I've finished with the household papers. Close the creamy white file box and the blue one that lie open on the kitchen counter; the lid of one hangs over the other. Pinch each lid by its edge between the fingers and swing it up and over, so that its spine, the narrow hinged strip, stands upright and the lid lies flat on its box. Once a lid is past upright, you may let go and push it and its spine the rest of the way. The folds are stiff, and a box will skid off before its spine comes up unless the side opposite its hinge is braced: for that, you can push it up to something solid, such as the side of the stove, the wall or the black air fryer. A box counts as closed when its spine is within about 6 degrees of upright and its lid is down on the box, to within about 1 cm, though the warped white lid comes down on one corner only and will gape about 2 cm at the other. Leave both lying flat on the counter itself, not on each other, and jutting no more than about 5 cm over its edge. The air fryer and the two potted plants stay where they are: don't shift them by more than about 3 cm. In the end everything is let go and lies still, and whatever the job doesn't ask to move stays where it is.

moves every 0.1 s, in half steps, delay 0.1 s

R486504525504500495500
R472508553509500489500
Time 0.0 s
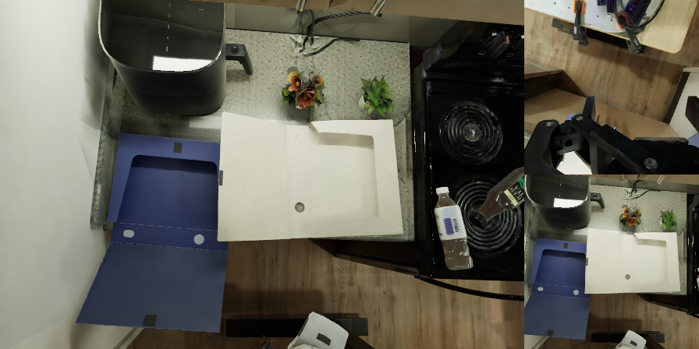C581 R529696183509597479404503473089e577604093

R458512578514500485500
R463508569511500485500
R459508577511500485492
R459508584513502483492
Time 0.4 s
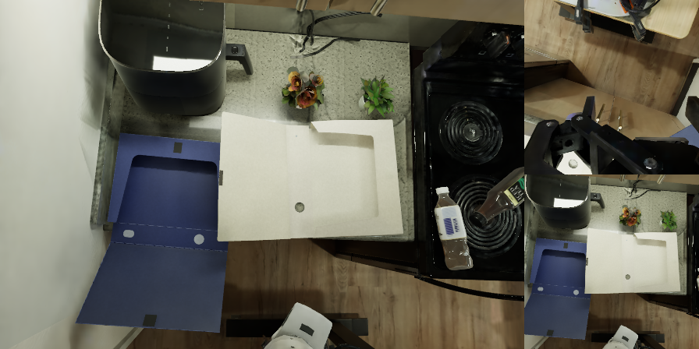C581 R525698190514598484404510473088e574602100

R452508594514502482493
R461506575511502485500
R458508578509502486500
R455508585511502485500
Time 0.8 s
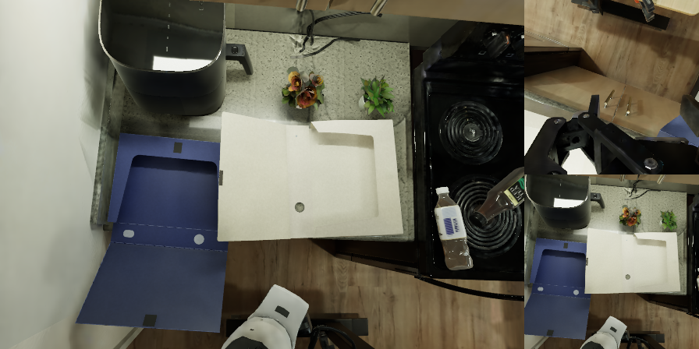C581 R520700200522597491405518473081e570600110

R451508595514502482500
R456506576511502487500
R453508578511502487492
R452510584512502486492
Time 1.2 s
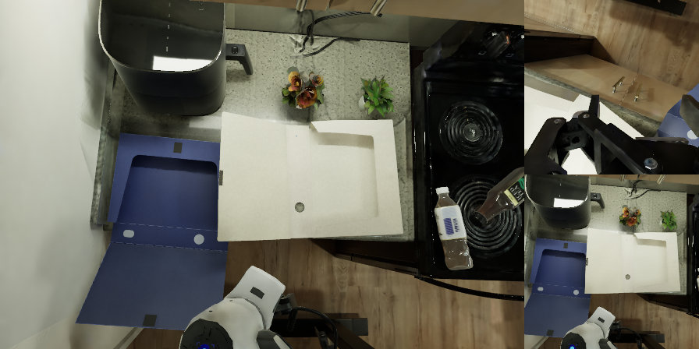C581 R515701210529596496407527474080e566599122

R448510595515502484494
R455508575511502487500
R454510576511502487500
R454508580511504485500
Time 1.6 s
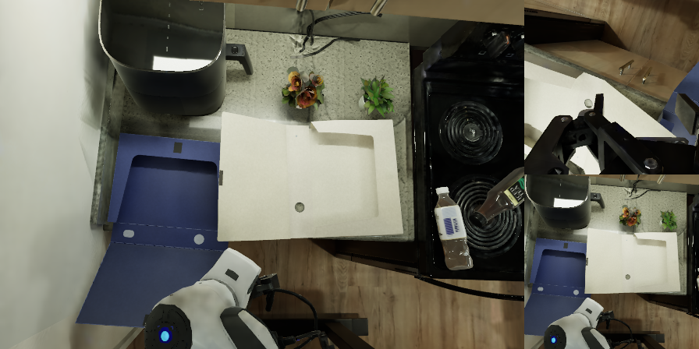C581 R509703220535594504409535476073e562601134

R453506588511504482495
R461506568508504487495
R455508570508504487493
R454510576511504485500
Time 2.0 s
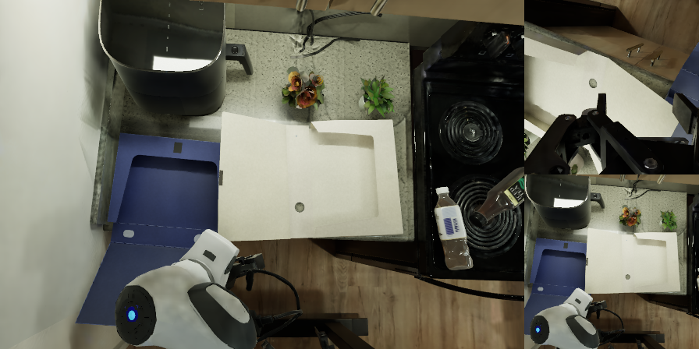C581 R504704231541591510412542478068e559604146

R448508585513502481500
R457508566509504486500
R457520566511504482500
R461530573515504479500
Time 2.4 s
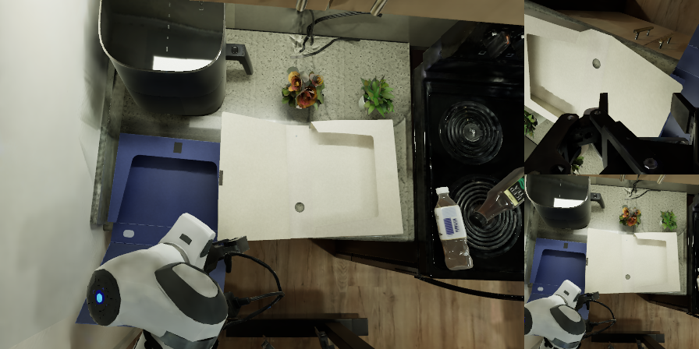C581 R498706241548587515416550481065e554610158

R459534579520504476500
R458550575522504472500
R464558566523504471500
R470560557522504472500
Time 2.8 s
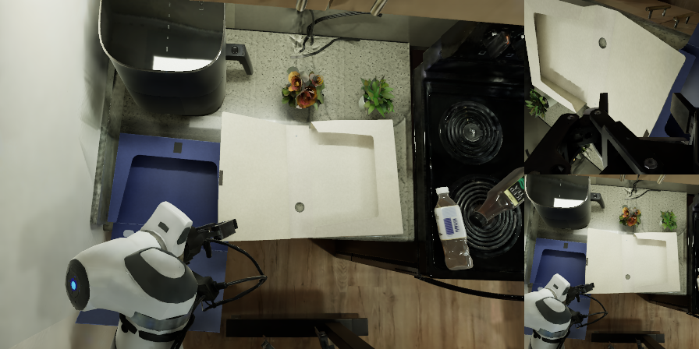C581 R493711250557579524422561485065e547618167

R478542541516504481500
R484532536514504482500
R489522533514504485500
R491518529514504485500
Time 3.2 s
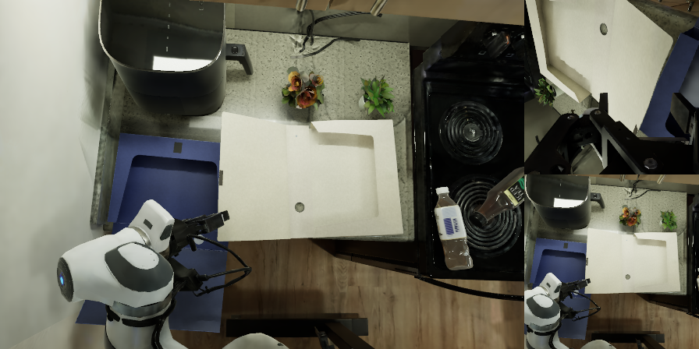C581 R490720255564571530428569490065e539627172

R490518524512504486500
R492516520511504487500
R494514519509504489500
R494512519510504490500
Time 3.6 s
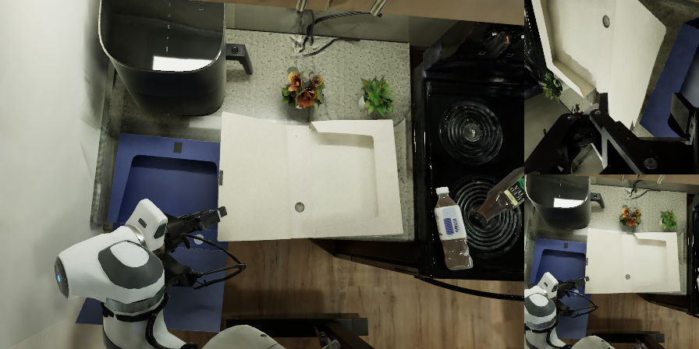C581 R489723258568566533432573494065e535632174

R494512519510504490500
R495510516510502490500
R495506514507502493500
R497502510505502494500
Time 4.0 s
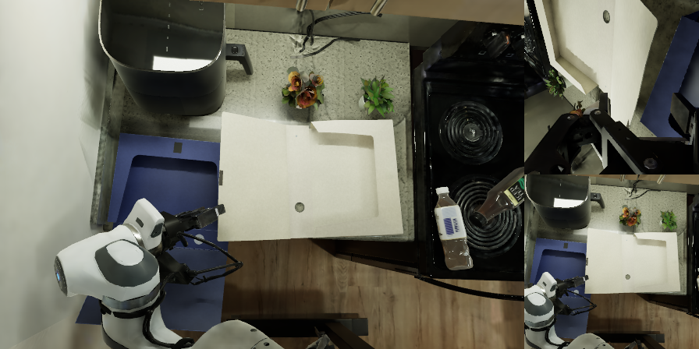C581 R488725259570562535434575497065e533635175

R499496508504504495500
R500494507504504495500
R500494507504502495500
R499496506
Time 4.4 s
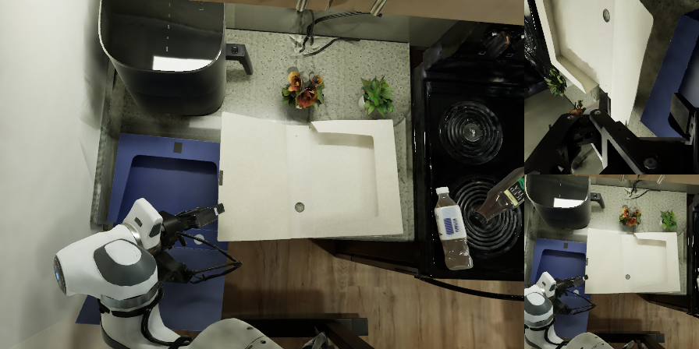C581 R488726260571561535435576497065e532636175

R500498503
hold
hold
hold
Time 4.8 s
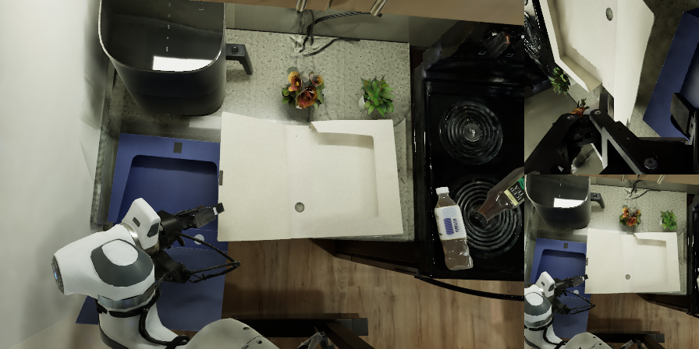C581 R488725260572560536437577498065e530637175

hold
hold
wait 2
R516512508502502496500
R531524515504504492500
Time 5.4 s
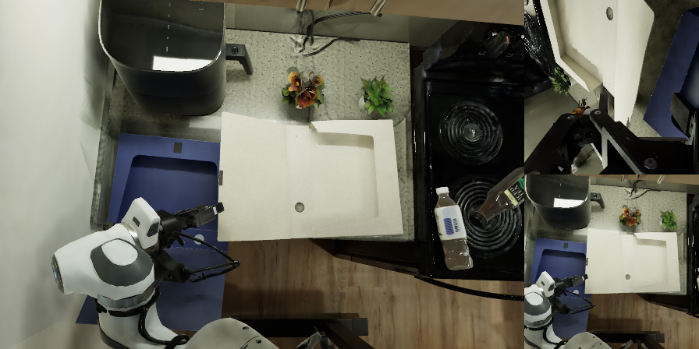C581 R488725261572559536437578499065e530638175

R542534521507506490500
R545540522508506487500
R540536518506504491492
R531528512504502495492
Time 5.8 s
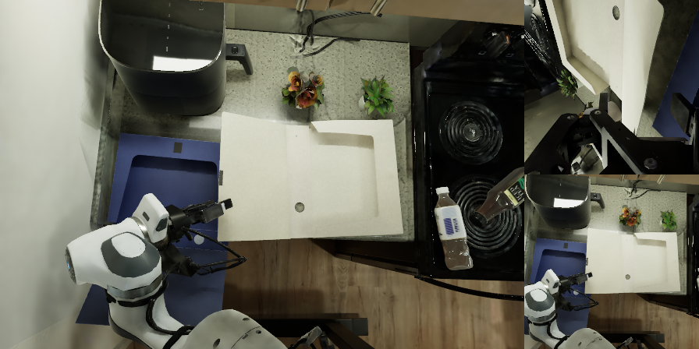C581 R494730264576555535441581503065e530640177

R517514507502500499460
R507506503500498500460
R503502500498498501460
R502502499498498501460
